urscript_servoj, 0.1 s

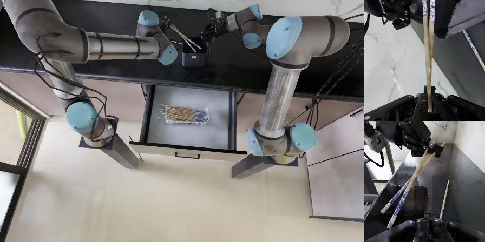R joints 99 -59 105 -144 -35 99, 549 -8 120, -5 82 -57, 100 6 0, 4. L joints 38 -79 114 -14 61 106, 567 149 193, 89 -34 -31, -10 52 -85, 5. Camera -304 28 1054, 36 1 -93, 9 -100 2
servoj([1.7240, -1.0303, 1.8312, -2.5070, -0.6160, 1.7356]) # right
rq_move(245) # right
servoj([0.6634, -1.3785, 1.9869, -0.2411, 1.0622, 1.8525]) # left
rq_move(240) # left

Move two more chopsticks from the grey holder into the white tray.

rq_move(255) # right
servoj([0.7325, -1.4090, 1.9762, -0.2083, 1.1671, 1.7616]) # left
rq_move(255) # left
